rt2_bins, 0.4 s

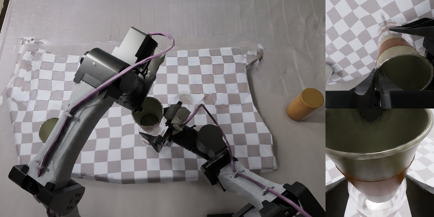R 286 14 123, 53 85 1, 85 -53 0, 78. L 303 43 207, 29 -17 -94, -50 -87 0, 5. Camera 7 -23 855, 40 0 -92, -5 -100 -2

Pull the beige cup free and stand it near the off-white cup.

0 132 129 139 134 118 127 146 122 131 140 118 112 127 255
